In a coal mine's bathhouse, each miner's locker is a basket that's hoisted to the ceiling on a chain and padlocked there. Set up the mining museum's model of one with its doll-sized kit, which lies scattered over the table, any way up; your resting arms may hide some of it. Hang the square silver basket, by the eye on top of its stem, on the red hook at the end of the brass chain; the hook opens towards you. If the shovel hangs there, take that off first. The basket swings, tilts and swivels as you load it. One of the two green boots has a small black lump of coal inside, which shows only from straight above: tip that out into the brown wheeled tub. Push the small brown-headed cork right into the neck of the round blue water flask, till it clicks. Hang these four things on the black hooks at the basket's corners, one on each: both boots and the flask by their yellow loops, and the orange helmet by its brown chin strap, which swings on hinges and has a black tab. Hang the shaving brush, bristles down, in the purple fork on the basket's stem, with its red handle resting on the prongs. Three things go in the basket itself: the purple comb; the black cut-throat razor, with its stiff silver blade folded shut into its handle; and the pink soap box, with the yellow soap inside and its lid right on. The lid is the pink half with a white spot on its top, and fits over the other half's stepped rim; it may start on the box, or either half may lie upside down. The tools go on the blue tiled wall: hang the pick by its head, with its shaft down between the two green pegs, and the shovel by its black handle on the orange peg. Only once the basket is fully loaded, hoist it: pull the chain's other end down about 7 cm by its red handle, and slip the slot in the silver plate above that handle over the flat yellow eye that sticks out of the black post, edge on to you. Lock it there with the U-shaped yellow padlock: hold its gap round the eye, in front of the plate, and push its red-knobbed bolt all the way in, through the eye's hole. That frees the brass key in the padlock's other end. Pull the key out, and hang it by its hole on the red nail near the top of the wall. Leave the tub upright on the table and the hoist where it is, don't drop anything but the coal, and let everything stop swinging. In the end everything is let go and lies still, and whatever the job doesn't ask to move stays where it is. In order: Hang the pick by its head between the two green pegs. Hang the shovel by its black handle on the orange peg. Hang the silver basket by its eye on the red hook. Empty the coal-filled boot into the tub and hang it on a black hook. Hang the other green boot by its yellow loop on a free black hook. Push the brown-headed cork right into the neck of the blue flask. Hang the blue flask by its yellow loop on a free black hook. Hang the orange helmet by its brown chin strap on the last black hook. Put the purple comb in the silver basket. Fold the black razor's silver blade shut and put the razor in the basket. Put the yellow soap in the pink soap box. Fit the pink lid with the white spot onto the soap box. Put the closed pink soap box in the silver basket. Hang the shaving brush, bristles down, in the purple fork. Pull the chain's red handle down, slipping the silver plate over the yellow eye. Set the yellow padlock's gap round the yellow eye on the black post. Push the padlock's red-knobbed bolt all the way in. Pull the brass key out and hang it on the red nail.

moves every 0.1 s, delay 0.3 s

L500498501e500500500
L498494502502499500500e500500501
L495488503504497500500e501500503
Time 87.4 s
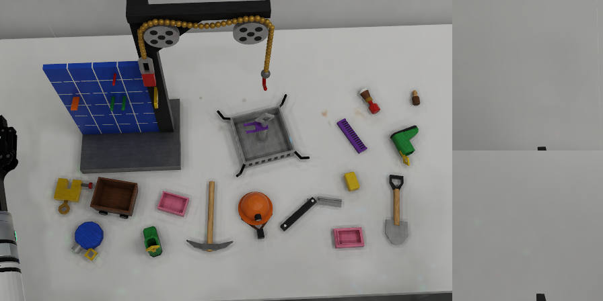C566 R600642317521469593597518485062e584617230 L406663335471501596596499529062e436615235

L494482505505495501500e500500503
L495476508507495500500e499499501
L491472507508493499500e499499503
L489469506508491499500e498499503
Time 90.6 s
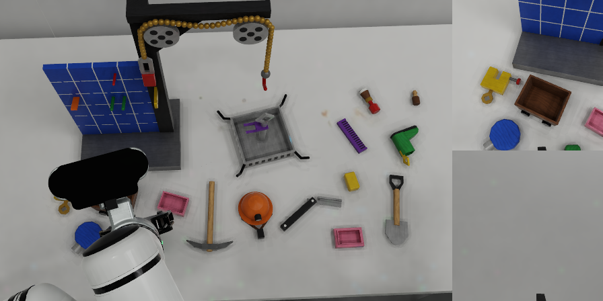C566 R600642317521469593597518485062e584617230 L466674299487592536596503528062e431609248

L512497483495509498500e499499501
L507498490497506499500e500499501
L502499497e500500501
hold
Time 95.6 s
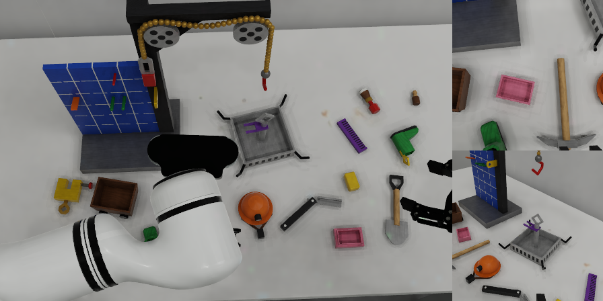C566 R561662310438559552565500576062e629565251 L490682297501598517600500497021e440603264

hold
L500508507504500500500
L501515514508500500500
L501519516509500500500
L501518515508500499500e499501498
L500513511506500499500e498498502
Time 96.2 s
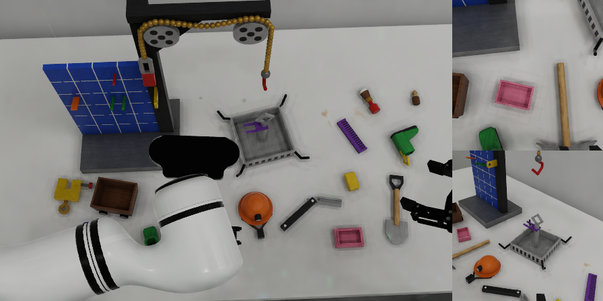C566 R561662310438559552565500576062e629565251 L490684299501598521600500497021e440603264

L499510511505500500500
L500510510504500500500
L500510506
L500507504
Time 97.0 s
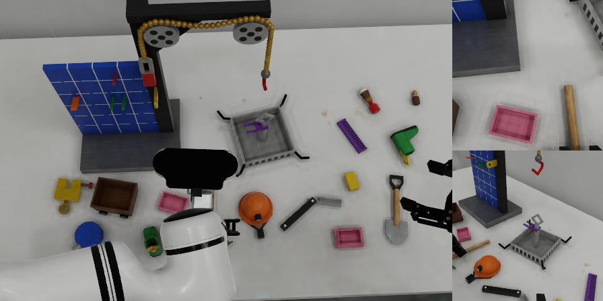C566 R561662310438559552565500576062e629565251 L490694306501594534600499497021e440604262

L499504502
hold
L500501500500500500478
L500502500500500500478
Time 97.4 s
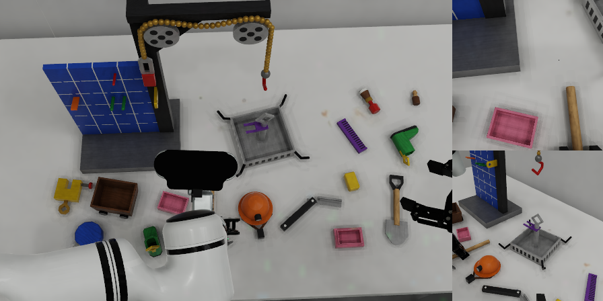C566 R561662310438559552565500576062e629565251 L490696307501594534600500497021e441603264

L500501500500500500489e502496506
L500501500500500500492e501496506
L500501500500500500492
L500501500500500500492
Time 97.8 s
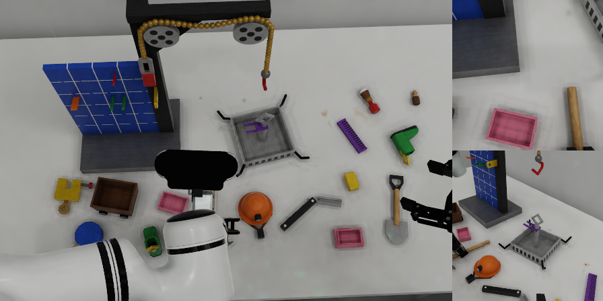C566 R561662310438559552565500576062e629565251 L490697308501594534600500497008e441603264

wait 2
L500489500
L499478500500501501492
L495474505504512505492
L490477509508522509492
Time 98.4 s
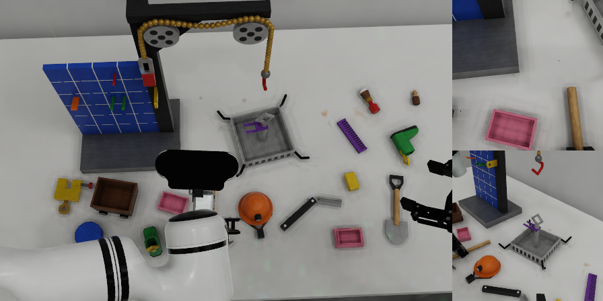C566 R561662310438559552565500576062e629565251 L490696307501594534600500497009e441602265

L486482513510529513492
L484486516512532516492
L485488516513533518492
L486489516513534519492
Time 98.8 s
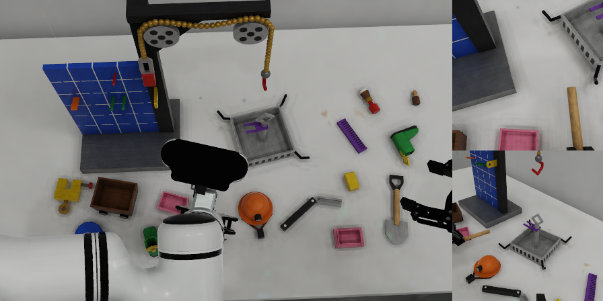C566 R561662310438559552565500576062e629565251 L488688309501592540596510475008e438598269

L486488516512533521492
L485488516512531522492
L487487516512531523492
L487488515512530524492
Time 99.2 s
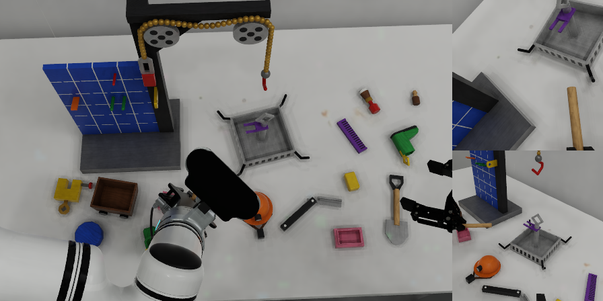C566 R561662310438559552565500576062e629565251 L481683314499583555561544435008e435590274

L487488515513529525492
L487488515512528526492
L489488514512527528492
L488488515513526529492
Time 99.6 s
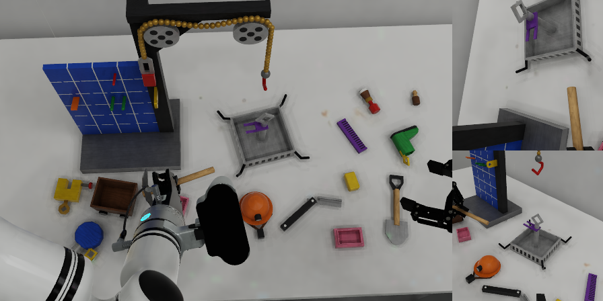C566 R561662310438559552565500576062e629565251 L475680319498574567516566427008e438586278

L489489514512525530492
L489489514512523530492
L490488514512522531492
L490489512511521532492
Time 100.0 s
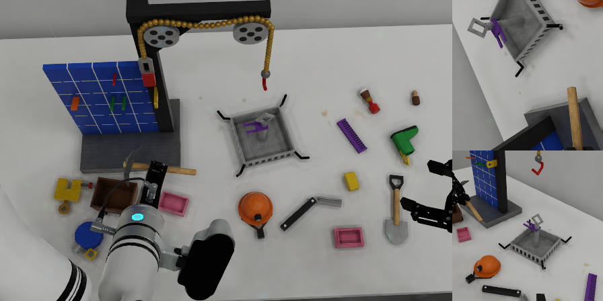C566 R561662310438559552565500576062e629565251 L469676324497562578459570442008e444584281

L489489512511519533492
L489490513512518534492
L490490512512516534492
L490490511511515534492e503514490
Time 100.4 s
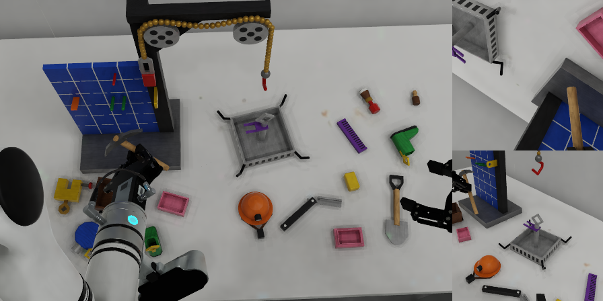C566 R561662310438559552565500576062e629565251 L463672329497549587416545471008e451585280

L494495505506508519492e496509494
L496499501502501504492
hold
hold
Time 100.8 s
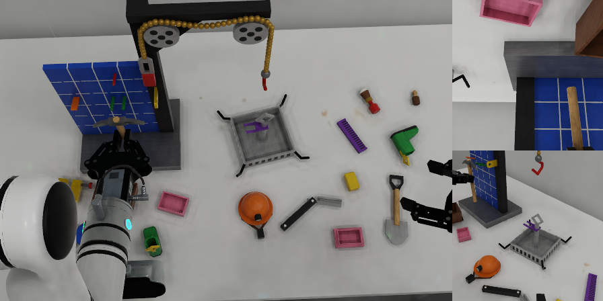C566 R561662310438559552565500576062e629565251 L458668334497535594400502496008e456589278

hold
L500499505501501501492
L500499509
L500499511
L500499513
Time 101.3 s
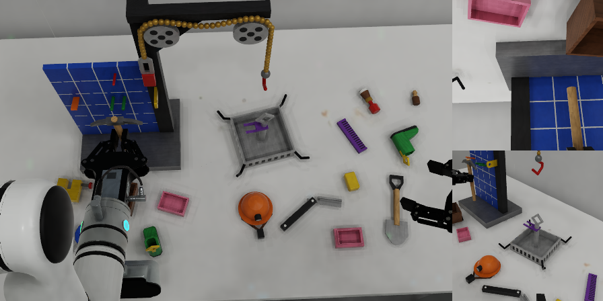C566 R561662310438559552565500576062e629565251 L457668334497534594400500497008e456590277

L500499513e489498502
L500499511e488499501
L497499508
L499499508
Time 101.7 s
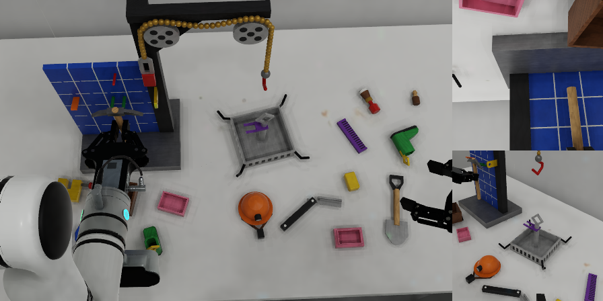C566 R561662310438559552565500576062e629565251 L458668338497534594400499497009e455589278

L500501507
L500500507
L500502505
L500504504e491505497
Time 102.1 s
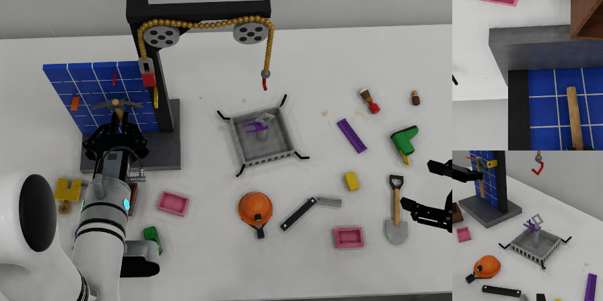C566 R561662310438559552565500576062e629565251 L457668341497534594400500497008e452589278

L500504502e492505497
L499502500
hold
hold
